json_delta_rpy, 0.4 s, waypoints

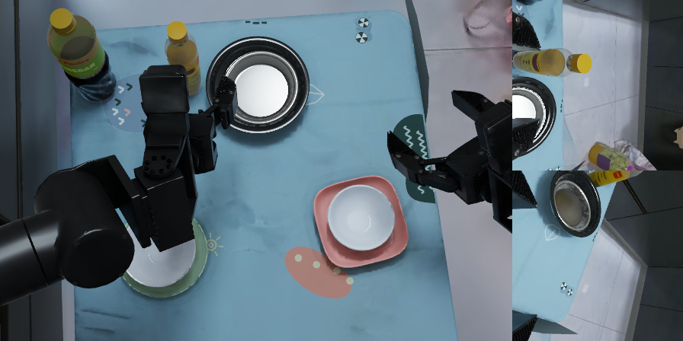R 483 -222 171, 75 40 -54, 47 -88 0, 72. L 536 71 207, 78 -13 -61, -10 -99 9, 38. Camera 163 23 1158, 25 -2 -97, -9 -100 0

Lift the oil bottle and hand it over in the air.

{"right": {"rotation": {"roll": 0.0, "pitch": -0.1, "yaw": 0.0}}, "left": {"position": {"x": 34.5, "y": 29.3, "z": 17.8}, "rotation": {"roll": 4.3, "pitch": -6.1, "yaw": -3.9}, "grip": 0.52}}
